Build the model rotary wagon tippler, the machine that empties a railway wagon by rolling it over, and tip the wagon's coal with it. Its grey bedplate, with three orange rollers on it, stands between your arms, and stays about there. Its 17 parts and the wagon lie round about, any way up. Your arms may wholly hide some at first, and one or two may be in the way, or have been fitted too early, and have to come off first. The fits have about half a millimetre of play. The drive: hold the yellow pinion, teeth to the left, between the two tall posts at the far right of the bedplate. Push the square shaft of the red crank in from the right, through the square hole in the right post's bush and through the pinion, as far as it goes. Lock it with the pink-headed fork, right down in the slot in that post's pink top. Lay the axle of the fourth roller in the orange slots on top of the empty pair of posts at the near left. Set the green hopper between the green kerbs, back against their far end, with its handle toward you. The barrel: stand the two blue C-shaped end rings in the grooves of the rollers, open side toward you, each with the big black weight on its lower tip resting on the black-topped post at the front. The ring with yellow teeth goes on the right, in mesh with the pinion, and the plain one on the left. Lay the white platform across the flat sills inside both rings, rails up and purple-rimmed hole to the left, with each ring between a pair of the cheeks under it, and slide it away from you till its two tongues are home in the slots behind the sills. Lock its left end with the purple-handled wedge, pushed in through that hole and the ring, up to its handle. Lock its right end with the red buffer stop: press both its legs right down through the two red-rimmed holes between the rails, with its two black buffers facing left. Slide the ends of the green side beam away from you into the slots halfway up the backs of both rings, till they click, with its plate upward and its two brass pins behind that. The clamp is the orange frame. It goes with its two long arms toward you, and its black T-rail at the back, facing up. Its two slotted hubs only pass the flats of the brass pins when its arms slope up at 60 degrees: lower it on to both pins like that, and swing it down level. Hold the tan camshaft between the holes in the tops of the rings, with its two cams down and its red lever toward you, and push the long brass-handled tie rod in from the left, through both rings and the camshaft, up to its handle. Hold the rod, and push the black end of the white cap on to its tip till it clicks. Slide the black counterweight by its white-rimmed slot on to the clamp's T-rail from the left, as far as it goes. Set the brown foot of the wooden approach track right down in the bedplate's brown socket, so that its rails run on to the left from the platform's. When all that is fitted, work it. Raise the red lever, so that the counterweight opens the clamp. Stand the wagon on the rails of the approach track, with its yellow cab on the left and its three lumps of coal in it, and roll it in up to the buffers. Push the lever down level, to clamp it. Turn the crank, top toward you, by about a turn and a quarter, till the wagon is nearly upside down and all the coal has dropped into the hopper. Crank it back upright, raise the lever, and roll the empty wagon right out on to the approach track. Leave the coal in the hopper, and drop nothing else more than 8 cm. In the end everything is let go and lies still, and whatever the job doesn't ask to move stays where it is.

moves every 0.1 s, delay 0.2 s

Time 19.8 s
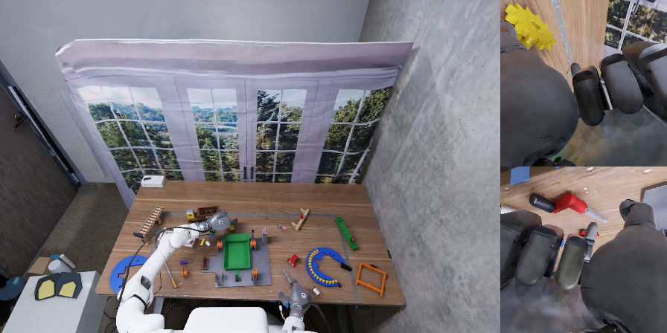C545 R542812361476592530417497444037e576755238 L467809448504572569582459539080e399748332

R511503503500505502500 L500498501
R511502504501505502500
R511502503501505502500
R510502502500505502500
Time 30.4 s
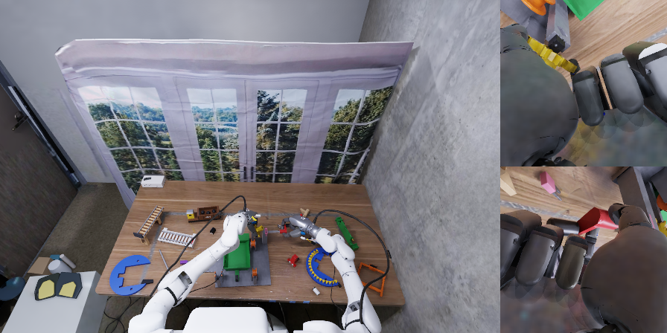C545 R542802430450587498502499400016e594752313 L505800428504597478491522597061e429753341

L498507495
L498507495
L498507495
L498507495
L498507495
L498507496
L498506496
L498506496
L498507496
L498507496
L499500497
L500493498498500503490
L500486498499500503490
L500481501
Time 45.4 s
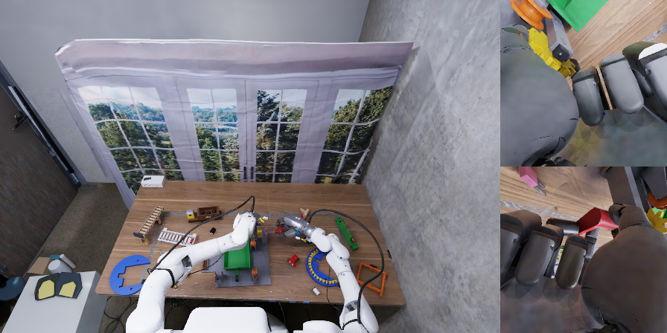C545 R535801429450586497505499400016e592754313 L504802426486596475489523597060e429737353

R498501500 L500499501509499500490
R498501500 L501500500506500500490
L501499500497500499490
L501499500496500499490
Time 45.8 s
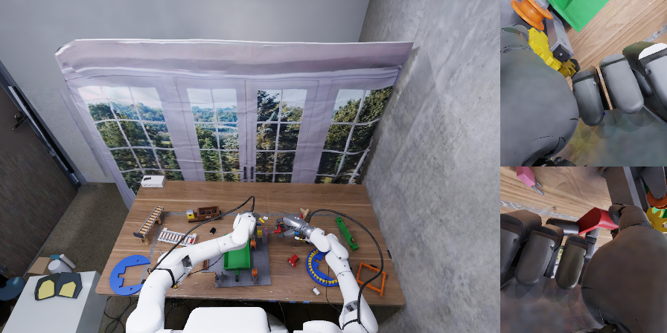C545 R534801429450586497505499400016e592754313 L504802426485596476489523597060e429737353

hold
hold
hold
R497501500
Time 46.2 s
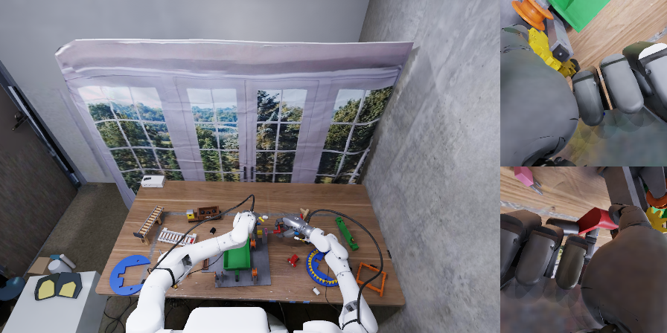C545 R534802429450586497505499400016e592754313 L504802426486595473489525596060e430736354

R494501500
R496501500
R497501500
R495501499
R496500499
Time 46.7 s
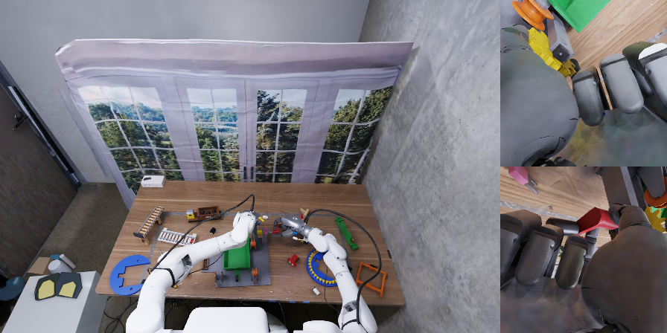C545 R532802429450586497505499400016e591754313 L504802426486595473489525596060e430736354

R496500500
R494501500
R494501500
R497501500
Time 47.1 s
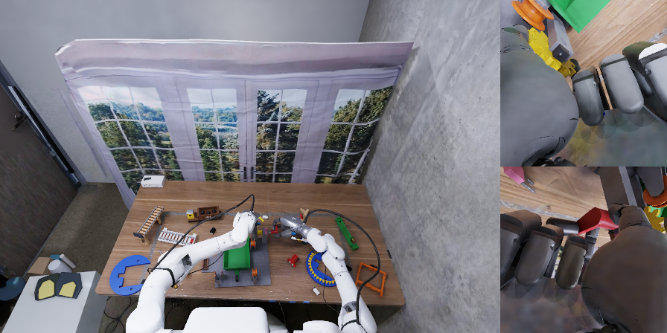C545 R530802429450587497505499400016e591755313 L504802426486595473489526596060e430736354

hold
hold
hold
L500499500500500500539
L500499500500500500539
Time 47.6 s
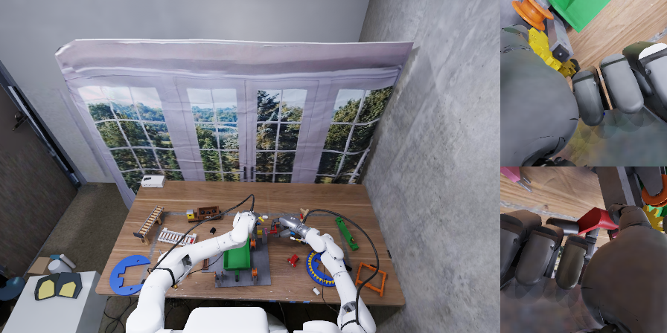C545 R529802429450586497505499400016e591755313 L504802426486595473489526596060e430736354

R499501500496501500490 L500500500500500500530
R498500500491501499490 L497502501500500501505
R497500500498500499490 L497502501
R496500501507500500490 L497502500
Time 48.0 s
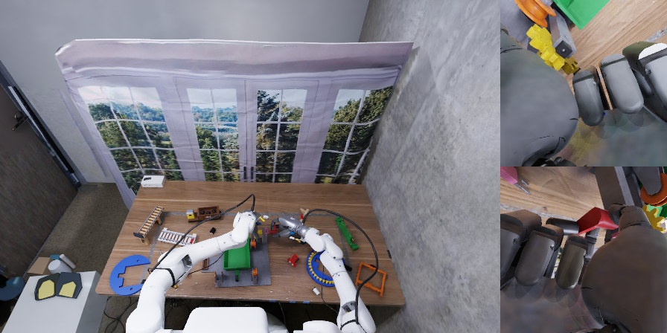C545 R528802429449586494504495400016e590755313 L505801426487595473490525596093e430736354

R497501500510500500490 L498501500
R499501500511500500490
R500501500502500500490
R499501500492501500490
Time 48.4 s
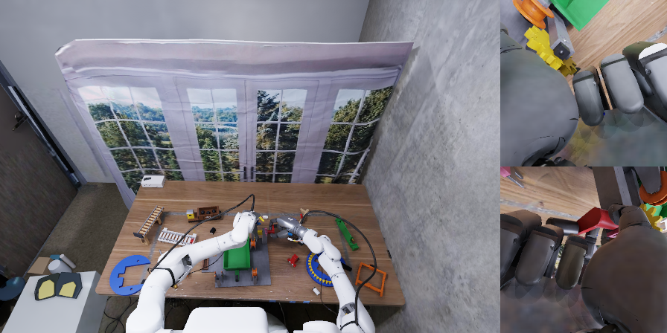C545 R526802429450586501505504400016e590756312 L504802426486595473489525596093e430736354

R499500500494500499490
hold
hold
hold
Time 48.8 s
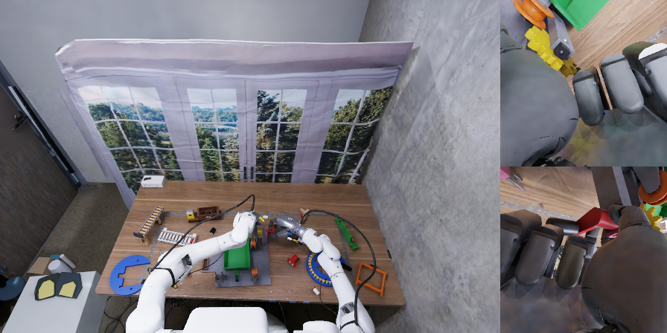C545 R526802429450586498505500400016e590756312 L504802426486595473490525596093e430736354

R499500500500500500521
R499500500500500500521
R499500500500500500516
R504499503
R504498503
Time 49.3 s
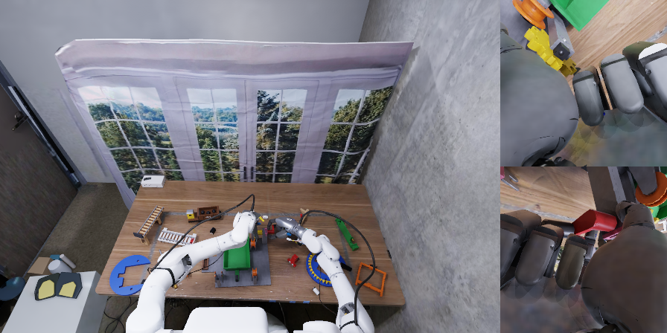C545 R524802428450586497505499400031e590756312 L504802426486595473489525596093e430736354

R504499503
R503499502
R502499502
R502500501
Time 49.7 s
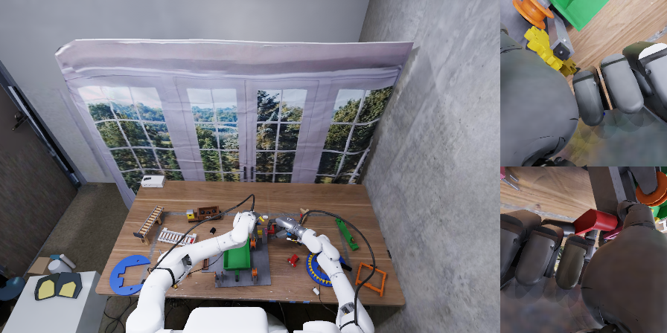C545 R525802428450586497505500400032e590756312 L504802426486595473489525596093e430736354

hold
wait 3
R507488500 L502485504
R514475501 L504470508
R517460504500502499500 L494462504501499496500
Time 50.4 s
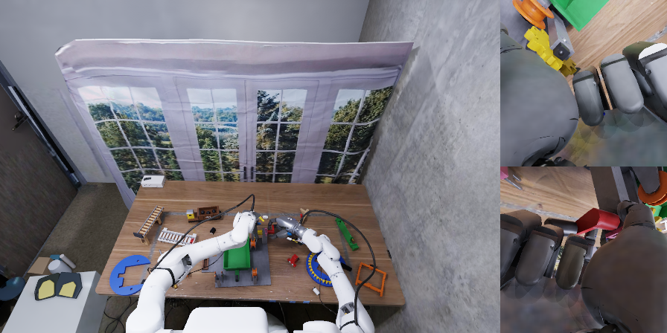C545 R526801428450586497505499400032e590756312 L504801426486595473489526596093e429736354

R514454505500503499500 L480465495501498494500
R510462507501505497500 L470481487500496493467
R510476509500508496500 L472491482501497492467
R509484509499509495500 L471498479501498492487e455506482
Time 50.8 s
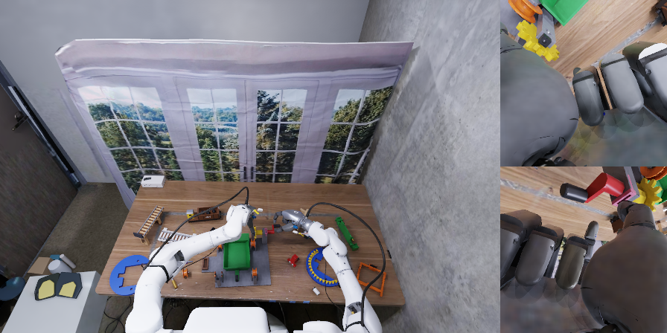C545 R533787431451587499500499400032e595752311 L498789427490596474488525596084e422732355

R504490505500505497500 L484498487500499495500e471499490
R503494506500505497500 L483498488501499495500
R508499509499509496500 L477499484501499493500
R508498510499510496500 L467501482501497493500
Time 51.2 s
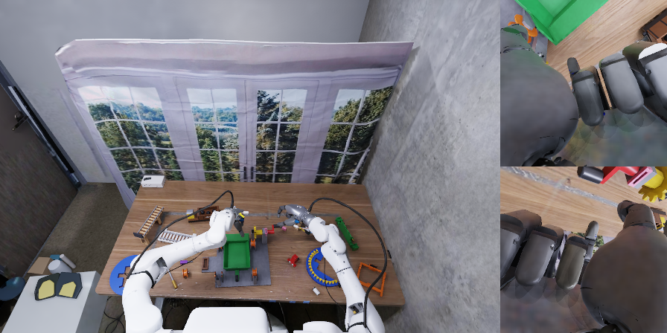C545 R537782434456590503489498401032e596751311 L488787421499597475487525596060e406734349

R501498505500505498500 L483499488501499495500
R501503505500505498500 L483499488500499495500
R506508509499508496500 L476500485501498493500
R506510510499509496500 L467502483501496493500
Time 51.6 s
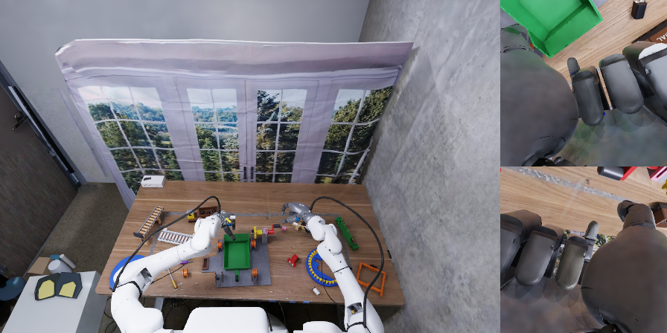C545 R541782438462592507477498403032e595752311 L477787416507597476486525596060e394736340

R500504506500505498500 L482501488500498495500
R500511506499505498500 L482500489501499495500
R505519510499507496500 L475500486502498493500
R507526510499509496500 L466504483501496493500
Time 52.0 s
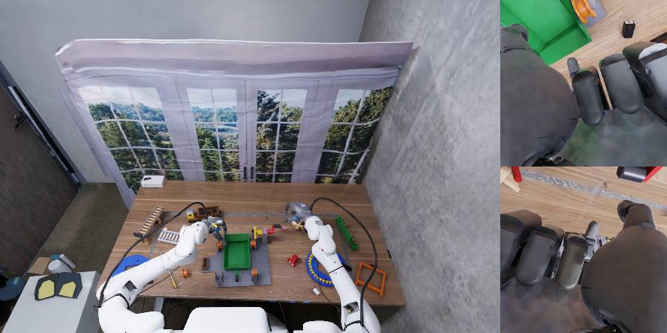C545 R545785442468594510466499406032e593753312 L467788411515596477485525596060e384738328

R503517505499506498500 L480501489501498496500
R500520503499503498500 L480501490501498496500
R502527506499504498500 L475502487501498493500
R503536505498505498500 L465506484501497493500
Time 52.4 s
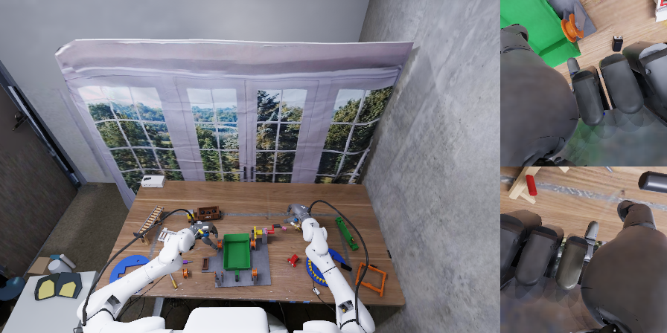C545 R548793445474596512457500410032e590755314 L457789406523595479484525596060e375735314

R500523502499503499500 L478503490501498496500
R498522501 L477504491501497497500
R499528501500501500500 L474505487501497494500
R499538498 L464510484501497494500e491486459
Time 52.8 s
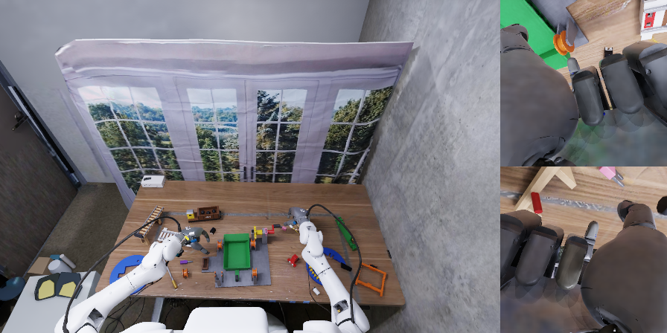C545 R549803447477596513452501412032e586758315 L447790400532593481484525595060e369729301

R498526498499501500500 L476506491501498497500e499505470
R497511498 L475508490500497496500
R497502499 L473507488501497494500
R497500499e503497502 L465513485500495494500e506517459
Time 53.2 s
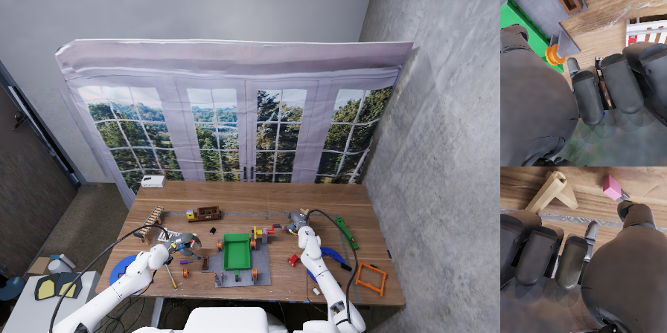C545 R550813447477596513451500413032e584759314 L438793395538591483483525595060e366726288

R497500499e503497502 L476508491500497496500e507519472
R497499500 L478511491500497496500
R497499500 L475513490502497495500
R497500500 L470520486500496494500
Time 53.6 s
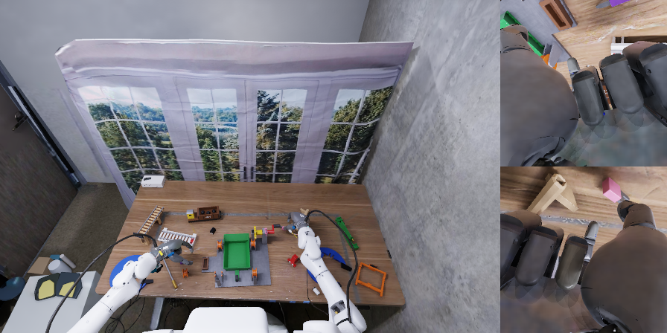C545 R550813447477596513450500413032e585759315 L428796391545588485482526595060e368730277

R498500500 L478514491500497496500
L485513495
L490514497500499498500
L491517496
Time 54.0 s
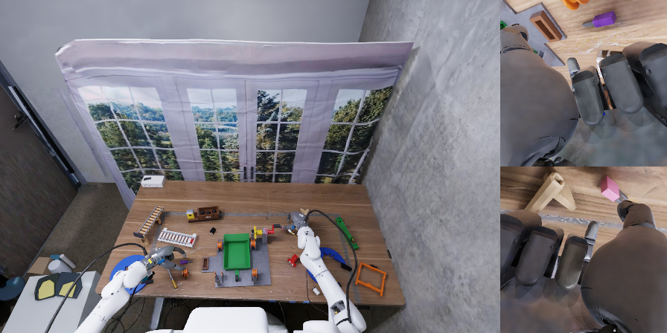C545 R549813447477596513451500413032e584759315 L419802387551585487481526595060e370733270

L493513497500498499500
L495509498
L497508498500499499500
L497509497
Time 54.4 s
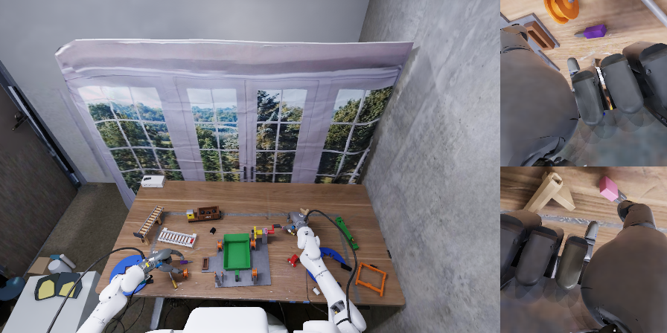C545 R549813447477596513451500413032e584759315 L416807386552584488480526595060e370734269

L496507499501499498500
L496506499
L496507499
L498504500
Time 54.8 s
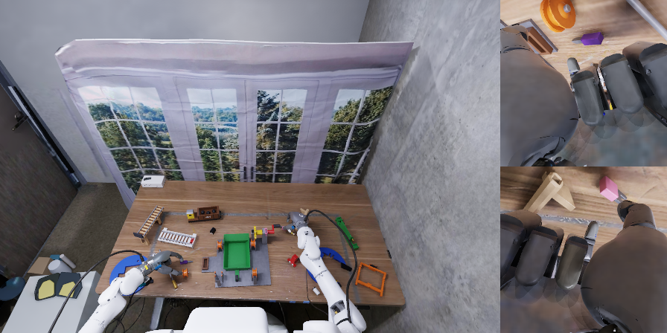C545 R549813447477596513451500413032e584759315 L415810384554584488480526595060e371735269

hold
hold
hold
R499511501 L503510501
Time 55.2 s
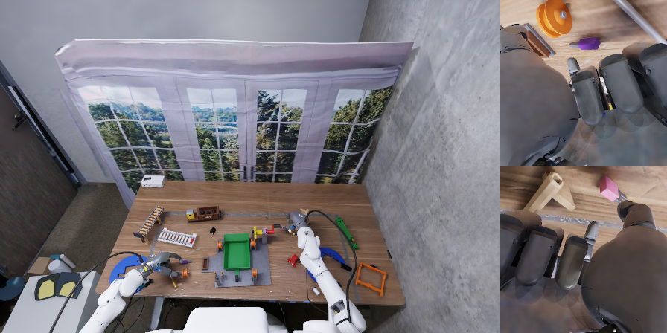C545 R549813447477596513451500413032e584759315 L414812384554583488480526595060e371736269

R498519502 L504519500
R497522500499499500500 L505520498
R497518500 L505516499
R498515501 L505512500
R497513500 L504510499
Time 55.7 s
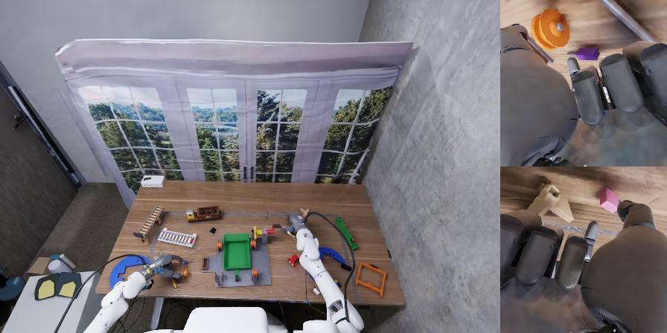C545 R549819448477596513451501413032e583760315 L416818384554584489480526595060e372739270

R497511500 L503508499
R498506500 L502504500
R497506500 L503504500
R497507501 L503505500
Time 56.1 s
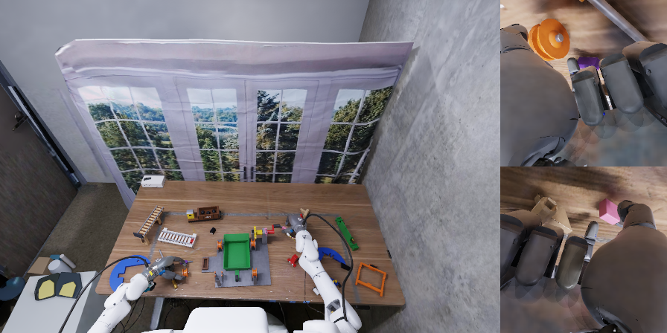C545 R548823448477596513451500413032e581760316 L417821384554583489480526595060e373741271

R497509501 L504507499
R497509501 L504506499
R498505500499500501467 L502503500500499500460
R498502499499500501467 L500501500500499500460
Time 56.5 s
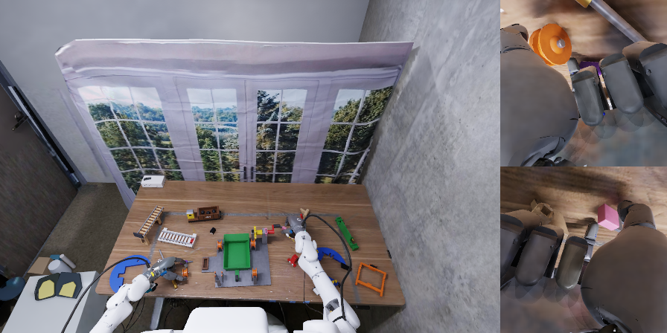C545 R548826449477596513451500413032e580761317 L419823384554583489480526595060e374742271

R499502499500500500493 L500500500500499500466
R499502500500500500493 L500500500500500500473
R499502499500500500493 L500500499500500500473
R499502499 L500500500500500500473
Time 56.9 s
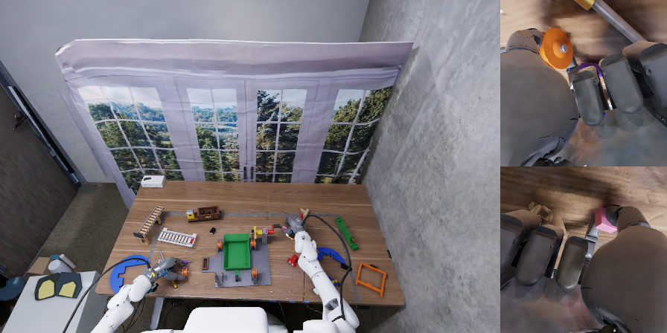C545 R547826449477596513451500413009e580761317 L419824384554583489479526594030e374742271

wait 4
L500500500500500500534
L500500500500500500534
L500500500500500500527
L500500500500500500505
hold
